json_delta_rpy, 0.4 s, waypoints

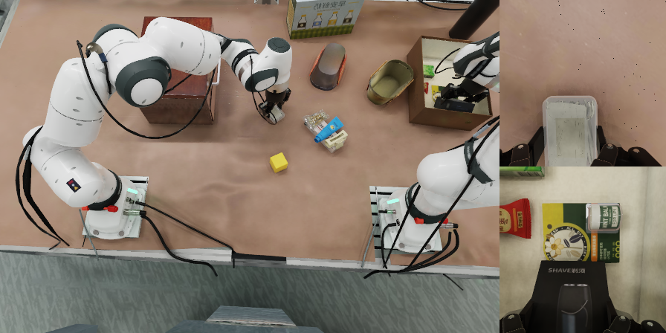R 411 -735 60, 0 1 -100, -13 -99 -1, 74. L 374 -41 19, -4 -2 -100, 63 -78 -1, 58. Camera -248 27 1080, 34 2 -94, 4 -100 0

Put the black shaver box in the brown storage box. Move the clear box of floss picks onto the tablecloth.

{"right": {"position": {"x": 11.1, "y": -4.0, "z": -26.0}, "rotation": {"roll": -0.1, "pitch": 0.1, "yaw": 0.8}, "grip": 0.38}, "left": {"position": {"x": 5.8, "y": 3.4, "z": -0.7}, "rotation": {"roll": 0.9, "pitch": -2.1, "yaw": 0.5}, "grip": 0.21}}
